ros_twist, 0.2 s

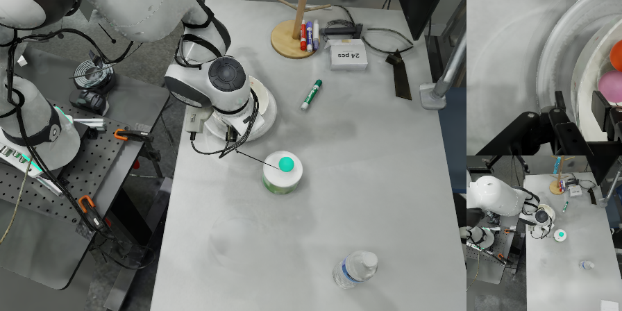R 420 238 73, -5 27 -96, -21 94 27, 32. Camera 604 -292 985, -15 43 -89, 94 34 0

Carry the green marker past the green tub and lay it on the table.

twist: {linear: {x: 0.006, y: -0.025, z: 0.086}, angular: {x: 0.00, y: -0.02, z: 0.02}}
gripper: {position: 0.040}
